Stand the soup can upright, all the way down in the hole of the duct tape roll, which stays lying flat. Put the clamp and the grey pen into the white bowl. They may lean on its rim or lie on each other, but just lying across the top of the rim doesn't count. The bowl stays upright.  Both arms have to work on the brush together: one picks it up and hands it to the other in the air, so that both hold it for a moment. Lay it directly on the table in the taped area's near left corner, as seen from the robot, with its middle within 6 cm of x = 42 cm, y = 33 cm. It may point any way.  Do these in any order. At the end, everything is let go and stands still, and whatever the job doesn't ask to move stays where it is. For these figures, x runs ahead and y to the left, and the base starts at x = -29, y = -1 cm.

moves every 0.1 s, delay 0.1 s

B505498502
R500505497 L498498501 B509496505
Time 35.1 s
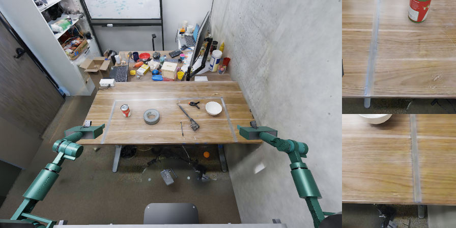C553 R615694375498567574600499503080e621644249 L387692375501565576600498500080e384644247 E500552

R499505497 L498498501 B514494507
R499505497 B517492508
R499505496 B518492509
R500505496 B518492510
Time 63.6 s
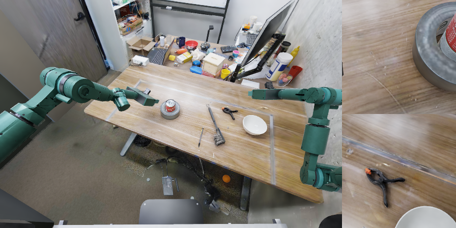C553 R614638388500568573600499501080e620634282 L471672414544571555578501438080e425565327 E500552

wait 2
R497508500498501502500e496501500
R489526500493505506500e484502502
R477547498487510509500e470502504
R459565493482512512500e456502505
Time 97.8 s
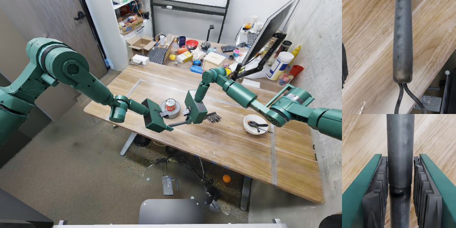C552 R522671368482598496475499597016e585595322 L498665361561577516526500403071e434543323 E500552

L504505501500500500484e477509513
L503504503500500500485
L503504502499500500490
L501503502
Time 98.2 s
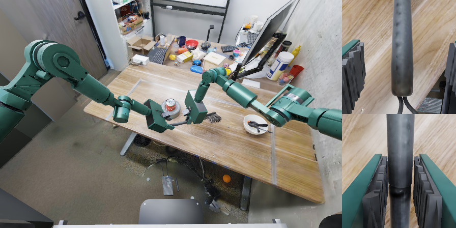C552 R522671368482598496475499597016e585595322 L500666362561577516525500403050e428547326 E500552

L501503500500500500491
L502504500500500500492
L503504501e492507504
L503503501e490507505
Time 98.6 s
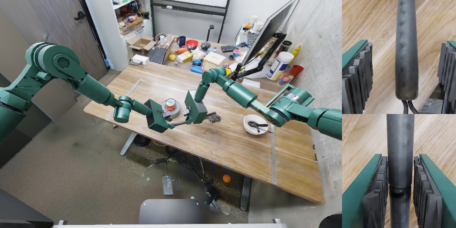C552 R522671368482598496475499597016e585595322 L500667362562577516525500403041e427548327 E500552

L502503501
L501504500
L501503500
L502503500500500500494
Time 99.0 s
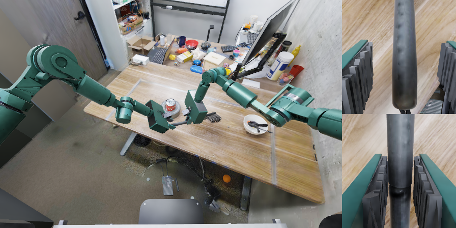C552 R522671368482598496475499597016e585595322 L501669362561577515525500403041e424551328 E500552

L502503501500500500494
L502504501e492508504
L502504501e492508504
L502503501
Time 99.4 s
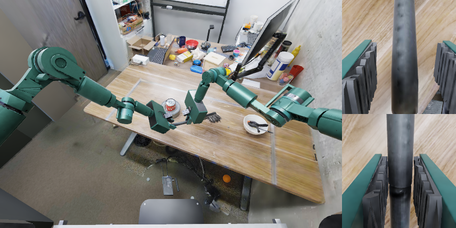C552 R522671368482598496475499597016e585595322 L502670363562577515525499403036e423553329 E500552

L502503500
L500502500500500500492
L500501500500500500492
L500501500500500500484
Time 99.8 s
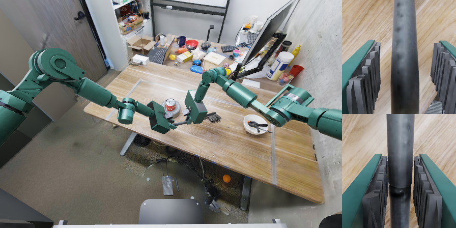C552 R522671368482598496475499597016e585595322 L503671363562577515524500403031e422555329 E500552

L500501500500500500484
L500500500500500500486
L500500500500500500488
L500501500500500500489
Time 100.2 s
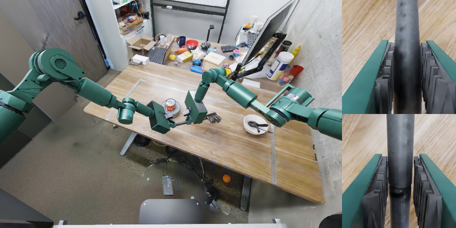C552 R522671368482598496475500597016e585595322 L503671363561577515525500403016e422555329 E500552

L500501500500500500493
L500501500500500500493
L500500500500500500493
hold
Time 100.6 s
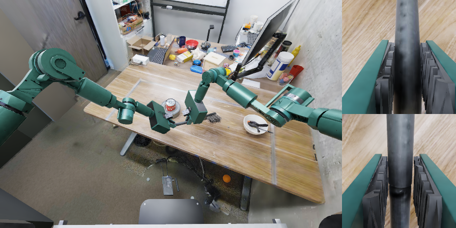C552 R522671368482598496475500597016e585595322 L503671363561577515525500403016e422555329 E500552

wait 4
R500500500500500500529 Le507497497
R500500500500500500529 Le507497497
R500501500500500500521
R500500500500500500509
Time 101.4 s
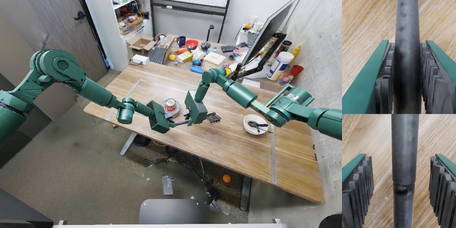C552 R522671368482598496475500597040e585595322 L502671363561577516525500403016e423554329 E500552

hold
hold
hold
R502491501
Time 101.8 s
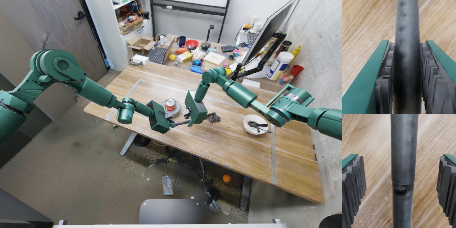C552 R522671368482598496475500597045e585595322 L502671363561577516525500403016e423554329 E500552

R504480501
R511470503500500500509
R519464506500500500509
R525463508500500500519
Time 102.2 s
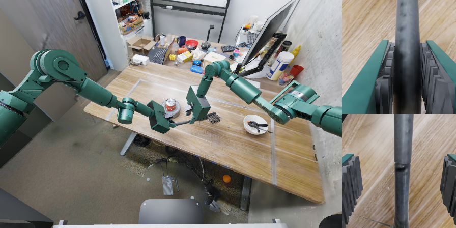C552 R525662368482598495474500597052e589593324 L503671363561577516525500403016e423554329 E500552

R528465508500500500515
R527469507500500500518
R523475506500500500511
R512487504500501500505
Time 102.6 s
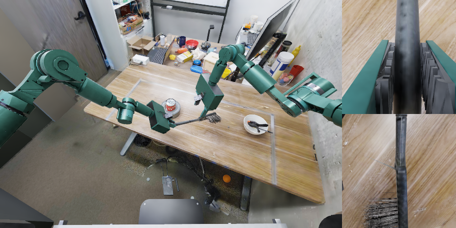C552 R536647371483598495474500597077e597588327 L503671363561577516525500403016e423554329 E500552

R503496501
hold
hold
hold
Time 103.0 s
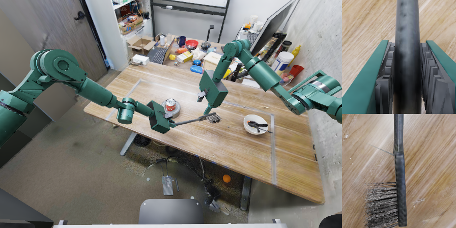C552 R539645372483598496475500597079e599587328 L503671363561577516525500403016e422554329 E500552

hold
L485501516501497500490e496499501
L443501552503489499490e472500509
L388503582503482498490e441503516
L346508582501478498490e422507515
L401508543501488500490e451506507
